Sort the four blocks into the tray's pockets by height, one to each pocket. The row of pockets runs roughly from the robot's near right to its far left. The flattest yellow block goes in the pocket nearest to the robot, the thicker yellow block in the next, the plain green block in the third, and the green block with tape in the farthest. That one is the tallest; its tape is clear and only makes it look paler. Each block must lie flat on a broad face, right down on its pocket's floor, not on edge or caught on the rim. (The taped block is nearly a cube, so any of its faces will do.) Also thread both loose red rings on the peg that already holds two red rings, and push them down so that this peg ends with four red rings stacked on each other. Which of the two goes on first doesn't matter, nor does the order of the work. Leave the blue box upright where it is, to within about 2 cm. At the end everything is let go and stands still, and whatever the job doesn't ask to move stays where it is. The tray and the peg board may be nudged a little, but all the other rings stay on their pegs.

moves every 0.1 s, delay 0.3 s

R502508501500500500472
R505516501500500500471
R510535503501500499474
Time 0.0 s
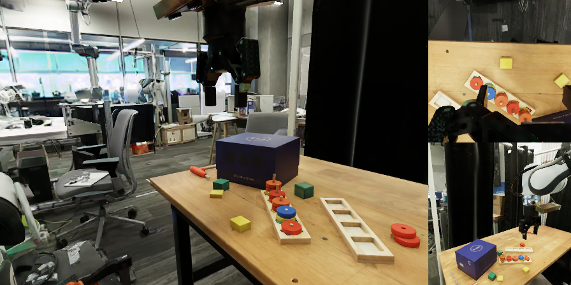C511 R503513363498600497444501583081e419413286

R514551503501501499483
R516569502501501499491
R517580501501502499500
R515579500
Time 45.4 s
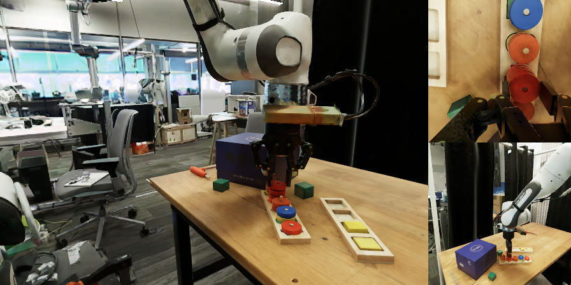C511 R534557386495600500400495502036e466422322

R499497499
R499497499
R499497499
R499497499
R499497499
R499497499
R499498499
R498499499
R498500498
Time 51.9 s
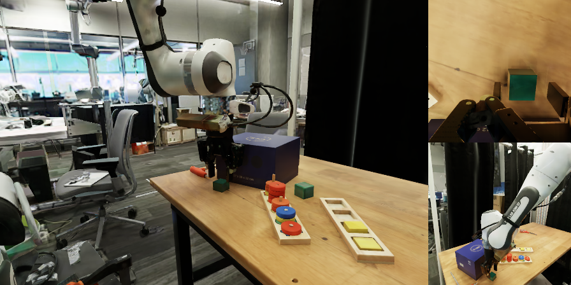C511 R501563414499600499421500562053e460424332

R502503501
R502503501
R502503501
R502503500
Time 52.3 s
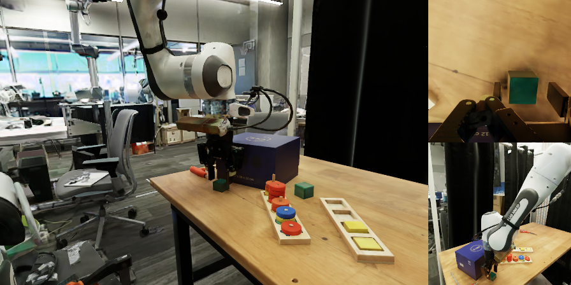C511 R501565414499600499421500562053e460424333

R502502499500501499460
R501502499500501499460
R500500499500500500460
R498500500500500500460
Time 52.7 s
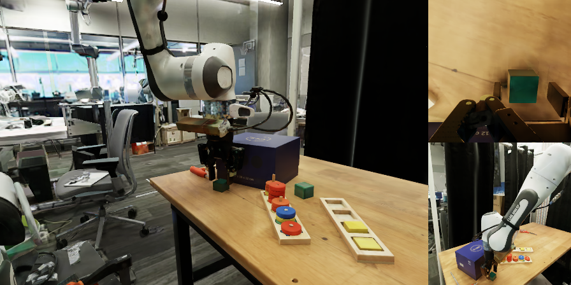C511 R502565414499600500422500562052e460425333

R498499500500500500466
R498499500500500500468
R497492499500500500468
R497484497500500500468
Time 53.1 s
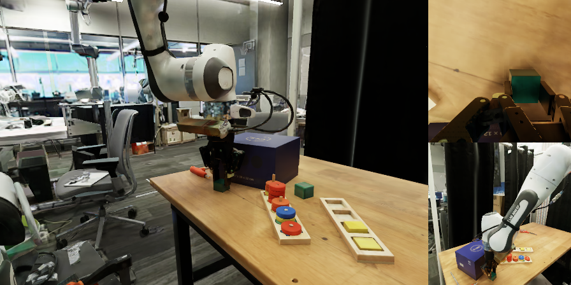C511 R502565414500600500422500563031e461425334

R502466494500498500490
R507449490500496500490
R522441477499492501490
R536439466499488502490
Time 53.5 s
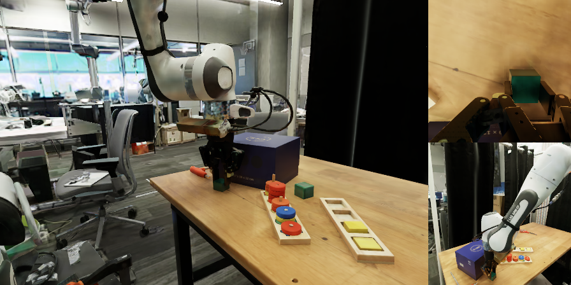C511 R502565415500600500422500563031e460425334

R553451452499484502490
R563465444499482503490
R567480440499479503490
R567490440499478504490
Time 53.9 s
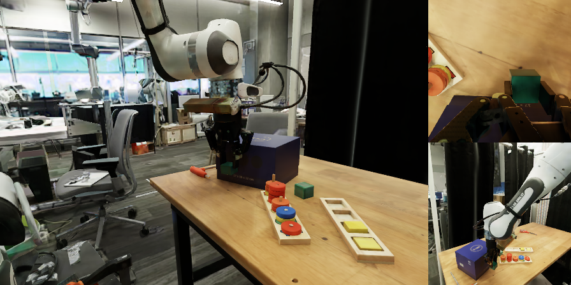C511 R508553412502600501419501559031e457420327

R566495443499477504490
R567496446499477504490
R567501451500478504490
R568507453500480504490
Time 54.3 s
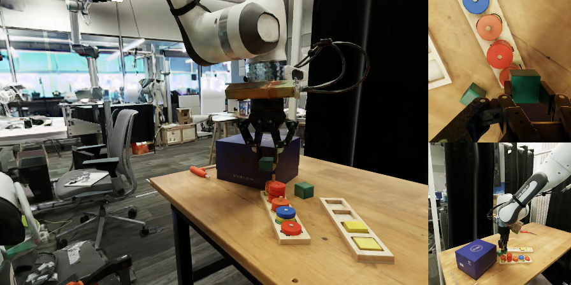C511 R532545392503600500409503541031e459418319

R558518462500483505490
R549528470500486505490
R530536485501490505490
R517539498502493504490
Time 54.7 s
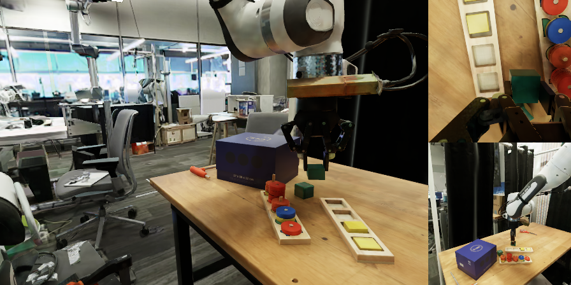C511 R553545374504600499403504523031e465420317

R509532506502495503490
R505524508503497502490
R505512508503497502490
R505503508503498501490
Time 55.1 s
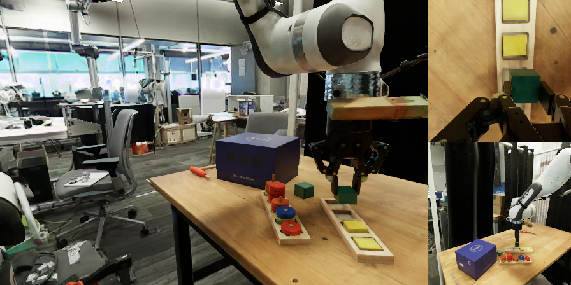C511 R562555366501600497401502515031e474425318

R504499508503498501490
R504497507503498501490
R503498507503498501490
R502498507503498501490
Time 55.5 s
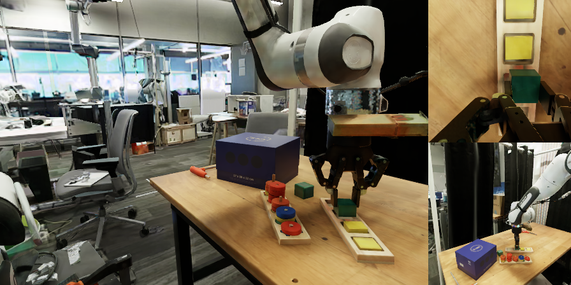C511 R562560367501600497401501514031e477427320

R502499505503498501490
R502500503
hold
R501501499
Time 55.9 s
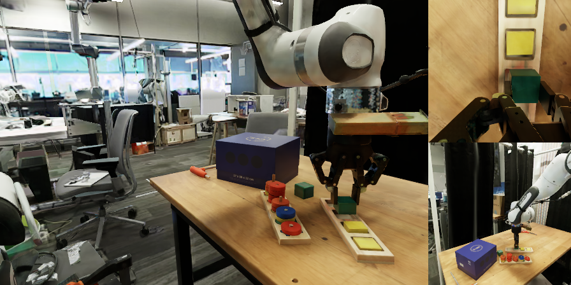C511 R562559368501600499401501513031e477427320

hold
hold
hold
hold
